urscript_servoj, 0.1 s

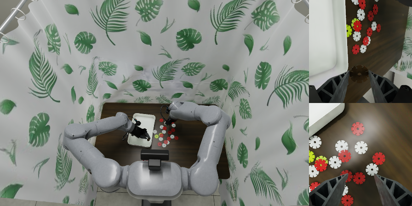R joints 12 -69 -52 -83 114 38 0, 459 -101 89, 10 9 -99, 73 -69 1, 40. L joints 7 -38 32 -96 -138 43 -1, 317 68 108, -17 -68 -72, -6 -72 69, 30. Camera -122 -12 1320, 52 3 -85, 3 -100 -1
servoj([0.2175, -1.2089, -0.9127, -1.4440, 1.9960, 0.6652, -0.0085]) # right
rq_move(126) # right
servoj([0.1147, -0.6622, 0.5556, -1.6698, -2.4102, 0.7525, -0.0218]) # left
rq_move(156) # left

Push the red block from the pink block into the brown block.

servoj([0.1635, -1.2907, -0.8822, -1.3275, 2.0017, 0.6740, 0.0238]) # right
rq_move(127) # right
servoj([0.1270, -0.5946, 0.5695, -1.7159, -2.4845, 0.7173, -0.0064]) # left
rq_move(178) # left
